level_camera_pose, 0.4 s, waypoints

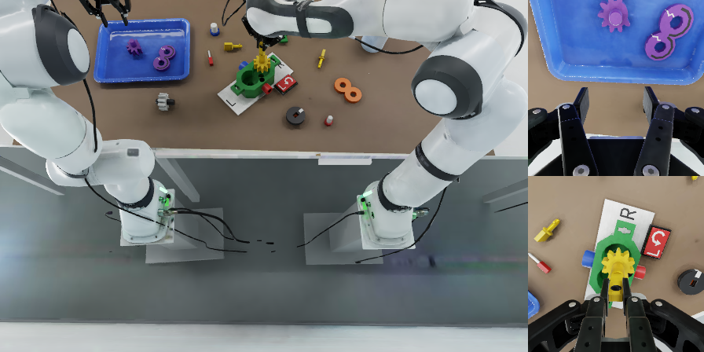R 5 820 688, -2 100 4, 84 4 -54, 18. L -445 810 757, 3 97 -25, 99 0 11, 58. Camera 1001, 1 95 31, 100 -1 0
R501705422498600504584504446018 L389703439503597475599500511058

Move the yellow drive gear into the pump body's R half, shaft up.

R501709423498600504584504446000 L389703439503597474599500510058
